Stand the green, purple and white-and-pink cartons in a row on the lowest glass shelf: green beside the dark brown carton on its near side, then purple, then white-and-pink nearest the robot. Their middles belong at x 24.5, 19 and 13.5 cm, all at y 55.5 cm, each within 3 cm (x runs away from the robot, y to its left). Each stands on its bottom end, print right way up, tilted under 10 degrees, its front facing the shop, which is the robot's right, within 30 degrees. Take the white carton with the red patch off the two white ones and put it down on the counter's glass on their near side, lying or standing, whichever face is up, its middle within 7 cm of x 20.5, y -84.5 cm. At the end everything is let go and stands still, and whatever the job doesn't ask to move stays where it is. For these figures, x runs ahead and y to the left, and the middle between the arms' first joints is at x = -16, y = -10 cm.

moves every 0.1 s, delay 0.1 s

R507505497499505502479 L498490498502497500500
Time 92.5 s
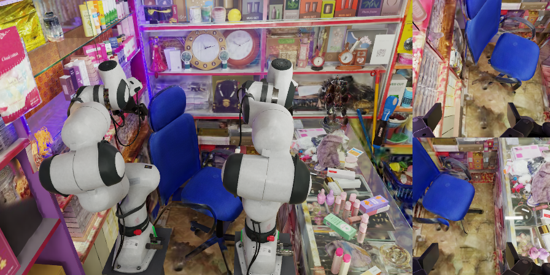C531 R562668556506587549599500488090e527627408 L408669573504588548599501490089e408625422

R515510493498511503479 L496480496504494500500
R529519486496521506479 L493464493507489500500
R541526481494529508494 L490449489511485500500
R552532475493537510500 L488440484512482501500
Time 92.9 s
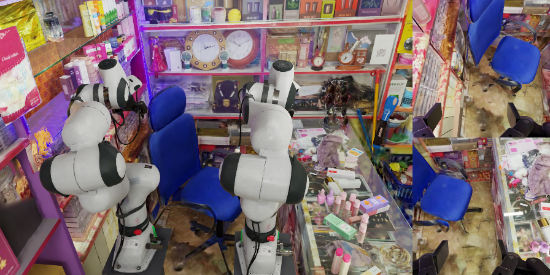C531 R565671555507588547597504478069e525626409 L407665574503586551600500495089e410626421

R558536471492541512500 L487437480513481501500
R560538469491544513500 L487438478513480502500
R559538468492545513500 L487439478512480502500
R558538467492545514500 L486441478512480502500
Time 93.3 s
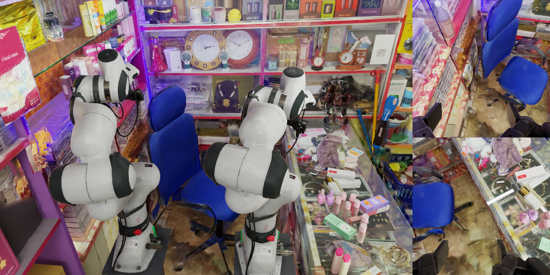C531 R581681546513592537580512441069e515623416 L404647571492579561599501512089e417632417

R557538467493545514500 L486441479512480503500
R556537466494545514500 L485441480511480504500
R556536466495545514500 L485442480511480504500
R555535465496545514500 L485441480511480505500
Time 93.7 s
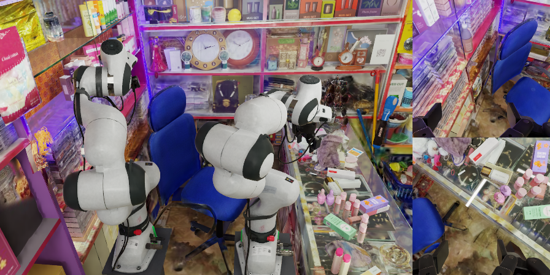C531 R596693535513596524544516411069e509616428 L401630568480571567596500529089e425636415

R555534464497545514500 L484441479510480505500
R554532463497545514500 L484441479510479506500
R553532461497545514500 L485441479510479506500
R551531458497545514500 L485441479510479507500
